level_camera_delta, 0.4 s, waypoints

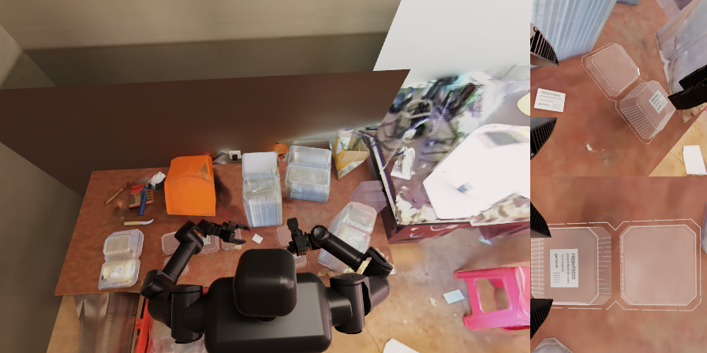R 131 1385 323, 0 100 1, 97 0 22, 60. L -126 1346 402, 72 69 4, -32 38 -87, 52. Camera 1497, -2 87 49, 100 2 0

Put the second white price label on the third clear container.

R500500499500500500501 L544575524499503552499
